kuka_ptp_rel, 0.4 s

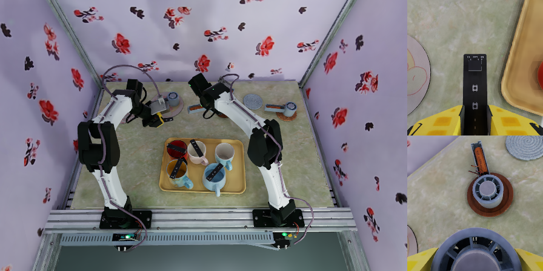R joints 37 127 121 -60 33 69, 467 -62 178, 60 -22 -77, -56 -80 -21, 59. L joints -4 111 88 -53 31 67, 410 186 121, 17 -53 -83, -96 -26 -2, 19. Camera -168 2 960, 51 -1 -86, -1 -100 1

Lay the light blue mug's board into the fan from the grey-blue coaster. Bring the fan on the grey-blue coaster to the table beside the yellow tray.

R: PTP_REL {A1 2.66, A2 6.75, A3 2.69, A4 -3.66, A5 1.48, A6 6.58}
R: GRIP(17.9)
L: PTP_REL {A1 0.20, A2 0.61, A3 -0.09, A4 -0.08, A5 0.22, A6 1.10}
L: GRIP(0.0)
